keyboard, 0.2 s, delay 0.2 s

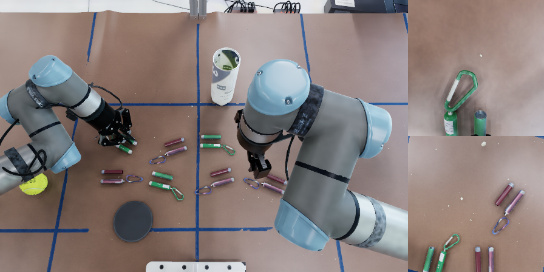R 108 613 189, 1 100 0, 26 0 -97, 87. L -230 777 282, 37 91 -19, 46 0 89, 11. Camera 795, 1 94 35, 100 -1 0

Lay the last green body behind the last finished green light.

L> z15
